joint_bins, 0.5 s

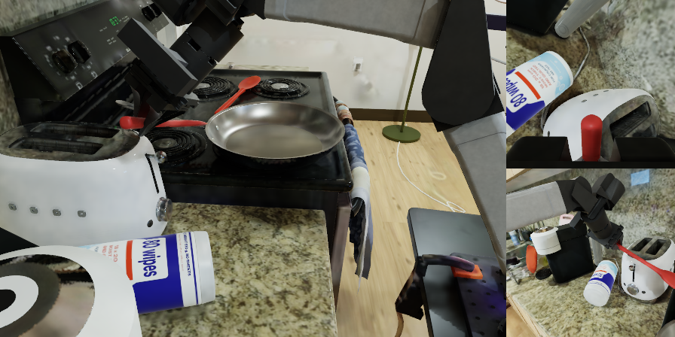R joints -12 122 127 -56 -27 -87, 545 -76 247, 64 33 -69, 77 -21 61, 9. Camera 272 415 491, 19 -84 -50, -98 -22 0

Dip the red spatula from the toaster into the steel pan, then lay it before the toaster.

128 127 127 130 128 129 0
